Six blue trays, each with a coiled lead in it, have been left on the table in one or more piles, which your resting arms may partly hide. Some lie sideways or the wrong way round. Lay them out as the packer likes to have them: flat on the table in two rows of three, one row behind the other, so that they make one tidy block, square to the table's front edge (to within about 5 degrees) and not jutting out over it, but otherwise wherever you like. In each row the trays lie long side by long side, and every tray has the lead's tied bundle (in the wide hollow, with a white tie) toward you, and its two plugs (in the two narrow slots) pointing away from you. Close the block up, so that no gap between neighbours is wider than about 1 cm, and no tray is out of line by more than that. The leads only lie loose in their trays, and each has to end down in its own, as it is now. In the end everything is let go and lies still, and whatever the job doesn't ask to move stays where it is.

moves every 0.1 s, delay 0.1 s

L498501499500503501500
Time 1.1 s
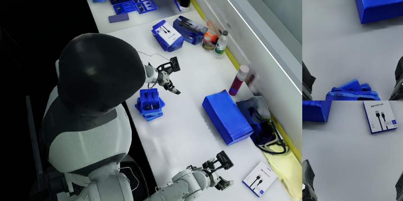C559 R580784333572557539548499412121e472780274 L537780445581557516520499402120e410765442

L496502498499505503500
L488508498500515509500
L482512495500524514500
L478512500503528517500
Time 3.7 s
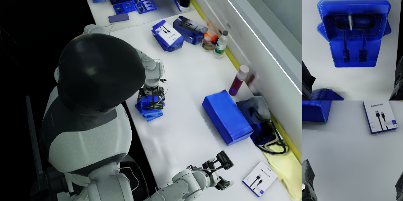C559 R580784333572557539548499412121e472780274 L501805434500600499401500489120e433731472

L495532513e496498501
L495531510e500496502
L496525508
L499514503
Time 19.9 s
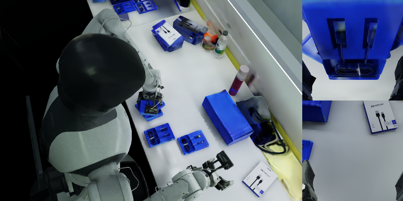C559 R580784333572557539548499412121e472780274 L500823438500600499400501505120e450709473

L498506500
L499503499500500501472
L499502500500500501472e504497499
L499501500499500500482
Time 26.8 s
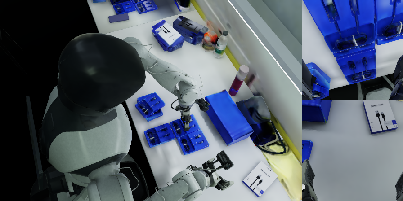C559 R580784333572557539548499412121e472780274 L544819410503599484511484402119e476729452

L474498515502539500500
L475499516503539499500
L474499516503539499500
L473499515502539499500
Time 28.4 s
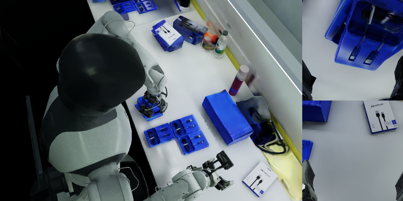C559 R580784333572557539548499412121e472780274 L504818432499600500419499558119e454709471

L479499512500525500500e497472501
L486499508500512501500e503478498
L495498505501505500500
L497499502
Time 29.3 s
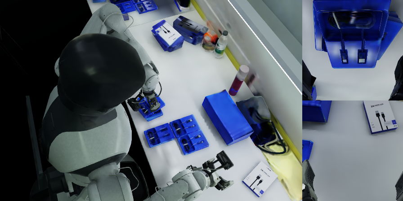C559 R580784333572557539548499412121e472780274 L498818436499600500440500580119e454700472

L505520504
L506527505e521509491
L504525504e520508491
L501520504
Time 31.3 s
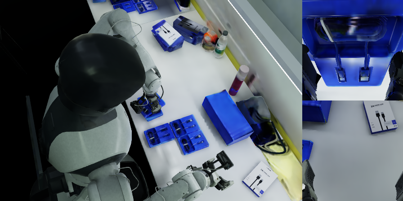C559 R580784333572557539548499412121e472780274 L500827437498600500440499580104e464702467

L513494462499504499490
L517498445499507499490e536504476
L518501434499508500490e544507466
L519502434500509500490
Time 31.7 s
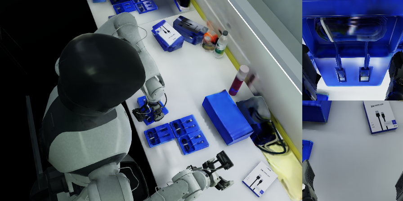C559 R580784333572557539548499412121e472780274 L505826421499600499444500583104e471703461

L521505434500508500490
L520508433500507500490
L520509433500507500490e536511445
L520508433499507500490e533506439
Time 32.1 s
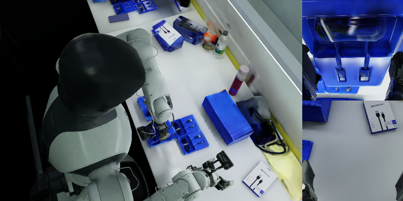C559 R580784333572557539548499412121e472780274 L514828390498600499454499589104e488710442

L522507439500508499490
L520508442501507499490
L513506457500504499490
L508503472499503500490e507497467
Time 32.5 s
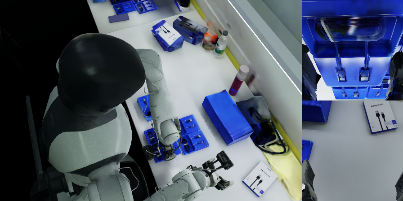C559 R580784333572557539548499412121e472780274 L521831368499600500463500593104e496713422

L504501490e505492480
L505499500
L503500504
L502500502
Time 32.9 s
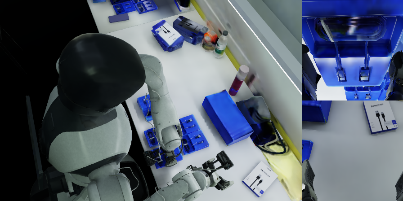C559 R580784333572557539548499412121e472780274 L522831365498600499464500593104e498712416

L502500501
hold
hold
hold
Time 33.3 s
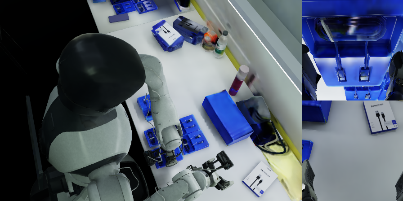C559 R580784333572557539548499412121e472780274 L522831365498600500464500593104e498713416

hold
L500504500
L499507500
L498513500
L499516500e500507490
L502515501e501506489
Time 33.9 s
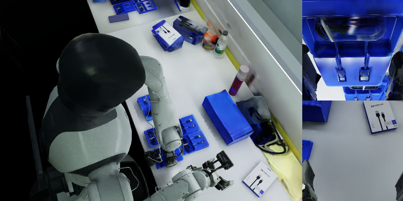C559 R580784333572557539548499412121e472780274 L523836365499600499464500593104e498714415

L506511503
L505507503
L502504502
L500503501
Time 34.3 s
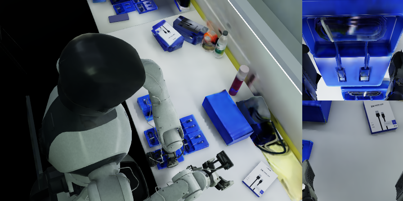C559 R580784333572557539548499412121e472780274 L524838366498600500464500593103e498716412

L500503501
L500502501501500500514
L500502501502500500508
L499498501510500503500
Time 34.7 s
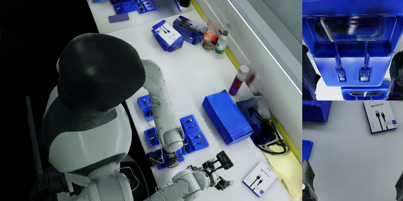C559 R580784333572557539548499412121e472780274 L525838366498600501464499593112e498716410

L498493501516499506500
L498494502511500504500
L498498509504500501500
L495499517
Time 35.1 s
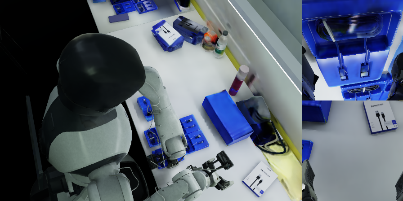C559 R580784333572557539548499412121e472780274 L524836368493599515465483592111e498716404

L493499520e501489509
L495500514e501490503
L498499509
L499496505
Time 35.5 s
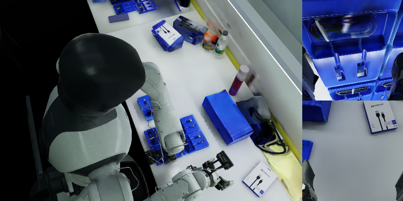C559 R580784333572557539548499412121e472780274 L522836373493598516464483592111e499712406

L499492502
L500476503500499500500
L500462503500497500500
L497466518499487498509e498465522
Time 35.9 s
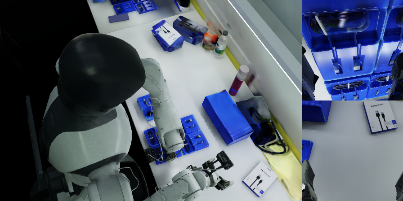C559 R580784333572557539548499412121e472780274 L521828375492598516462482591111e498707411

L491476531498478498509e495469532
L486488550499469498506
L483496556498463497500
L479500560498461498500
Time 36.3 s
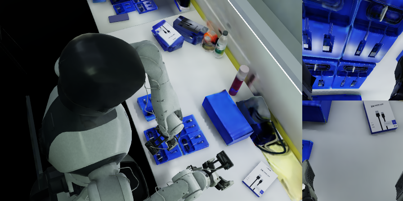C559 R580784333572557539548499412121e472780274 L516822391491599508426488567119e494697426

L478499559498461498500
L479499559498462497500
L479499559499462496500
L479500558500461496500
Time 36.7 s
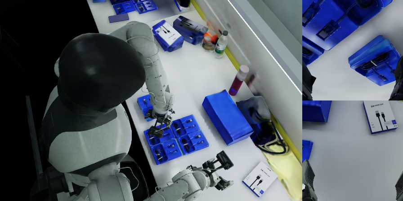C559 R580784333572557539548499412121e472780274 L509822411494600500403494523119e485694446

L479500557500461497500e454502548
L482499547500469498500e458504539
L486500535500476498500
L492500517500487499500
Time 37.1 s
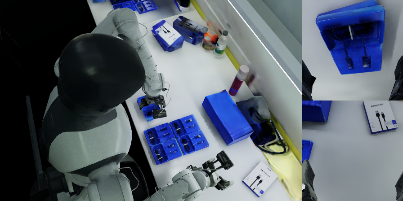C559 R580784333572557539548499412121e472780274 L502822432499600499404499474119e469694462

L496500507500496500500
hold
hold
hold
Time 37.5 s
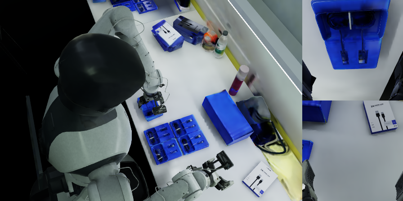C559 R580784333572557539548499412121e472780274 L501822436500600499406500466119e466695465

hold
L500504501500499500500
L499508502
L498518505500497500500
L497525506500496500500
L496524505
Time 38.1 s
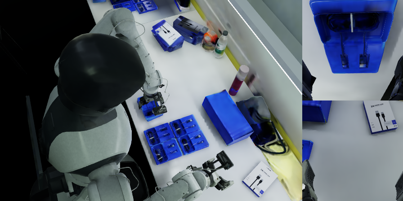C559 R580784333572557539548499412121e472780274 L501827437501600499407500463119e466697465

L496520503
L498512501
L499507501
L500503500500500500473
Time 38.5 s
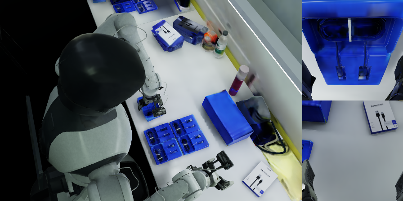C559 R580784333572557539548499412121e472780274 L500834438500600499407500462119e468702464

L500501500500500500473
L500501499500500500482
L500501500500500500489
L500501499500500500490
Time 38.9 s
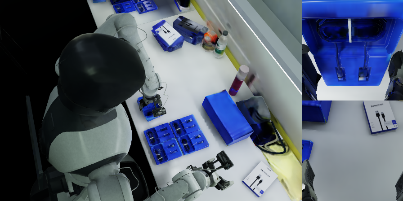C559 R580784333572557539548499412121e472780274 L500834438500600499407500462103e468702464

L500501499500500500490
L500500500
L500499500
L500498500
L500496499
L500492500
L500489501
L505489501500505500490
L510491501500511500490
